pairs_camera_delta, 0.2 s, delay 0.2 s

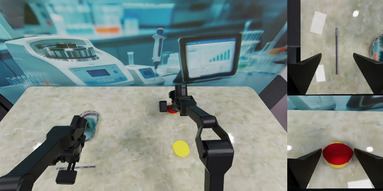R 175 64 866, -4 7 100, 100 -3 5, 86. L -297 288 617, -30 68 67, -5 -72 70, 86. Camera 701, 0 -69 -72

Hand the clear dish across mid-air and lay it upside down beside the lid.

R: position x=+0 y=+6 z=-5 rotation rx=-0.3 ry=+0.4 rz=+0.4 | L: grip=+1
